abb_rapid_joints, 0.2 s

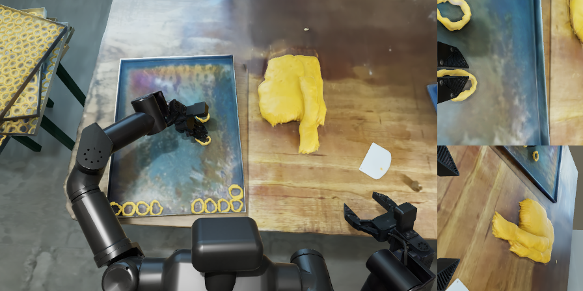R joints 25 -23 -73 -150 -5 71 89, 268 -439 192, 74 33 -58, 40 -92 -1, 103. L joints 77 146 59 -78 59 18 -47, 543 86 24, 1 -50 -87, -100 -2 0, 11. Camera 37 13 1165, 37 1 -93, 5 -100 1
T_ROB_R: MoveAbsJ [25.4,-23.1,-73.1,-150.5,-5.4,70.8,89.4], vmax, fine, tool0;
T_ROB_R: g_MoveTo 103.0;
T_ROB_L: MoveAbsJ [76.7,146.3,59.4,-78.1,59.3,18.2,-46.6], vmax, fine, tool0;
T_ROB_L: g_MoveTo 10.6;

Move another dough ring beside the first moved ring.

T_ROB_L: MoveAbsJ [76.8,146.5,59.5,-78.0,59.4,18.3,-46.5], vmax, fine, tool0;
T_ROB_L: g_MoveTo 20.0;
